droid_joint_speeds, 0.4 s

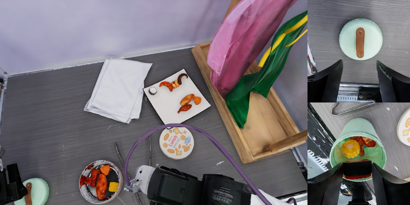R joints 60 82 76 -65 -1 0, 135 -64 174, 15 28 -95, 87 -48 -1, 50. L joints 25 83 61 -52 7 22, 250 418 102, 29 1 -96, 5 -100 1, 57. Camera 147 2 769, 42 -10 -90, -22 -98 0

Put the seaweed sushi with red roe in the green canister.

[0.00, -0.02, -0.39, 0.37, 0.00, 0.01, 0.91, 0.00, 0.00, 0.00, 0.00, 0.00, 0.00, 0.34]
